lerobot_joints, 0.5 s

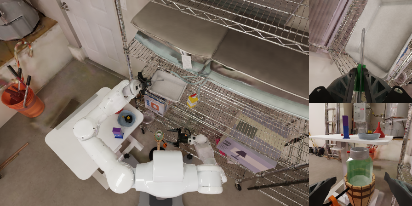R joints -84 -64 68 -62 21 -27 69, 358 -47 -61, 19 98 -12, 98 -19 0, 87. L joints -15 -45 11 -87 -38 29 -31, 621 107 300, 65 -38 -66, -74 -15 -65, 15. Camera -100 42 1297, 49 1 -87, 1 -100 -1
{"right_j1.pos": -83.9, "right_j2.pos": -64.3, "right_j3.pos": 68.4, "right_j4.pos": -62.4, "right_j5.pos": 20.9, "right_j6.pos": -27.0, "right_j7.pos": 68.8, "right_grip.pos": 100, "left_j1.pos": -15.2, "left_j2.pos": -44.7, "left_j3.pos": 10.7, "left_j4.pos": -87.1, "left_j5.pos": -37.5, "left_j6.pos": 28.7, "left_j7.pos": -30.7, "left_grip.pos": 17}

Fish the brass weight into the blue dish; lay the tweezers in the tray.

{"right_j1.pos": -83.9, "right_j2.pos": -64.3, "right_j3.pos": 68.4, "right_j4.pos": -62.4, "right_j5.pos": 20.9, "right_j6.pos": -27.0, "right_j7.pos": 68.8, "right_grip.pos": 100, "left_j1.pos": -10.8, "left_j2.pos": -54.2, "left_j3.pos": 6.9, "left_j4.pos": -76.9, "left_j5.pos": -40.0, "left_j6.pos": 28.4, "left_j7.pos": -30.8, "left_grip.pos": 0}
